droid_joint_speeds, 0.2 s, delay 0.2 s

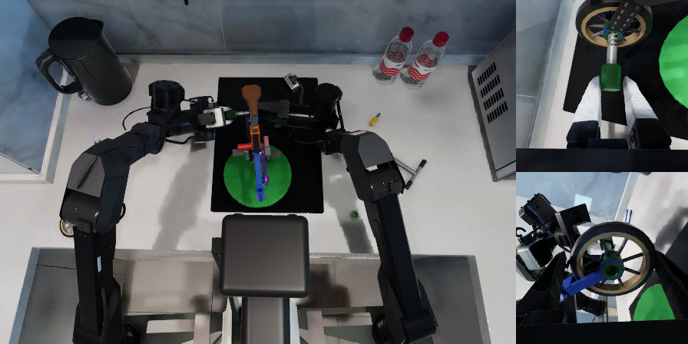R joints 16 142 -98 -48 66 63, 510 -21 134, 13 99 2, 26 -2 -96, 79. L joints -20 122 -94 -3 -33 66, 505 54 138, 40 -75 -53, -86 -10 -50, 18. Camera 74 -20 929, 32 0 -95, -4 -100 -1

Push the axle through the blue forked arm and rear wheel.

[0.00, 0.00, 0.00, 0.00, 0.00, 0.00, 0.62, -0.03, 0.08, -0.09, 0.01, 0.04, -0.02, 1.00]
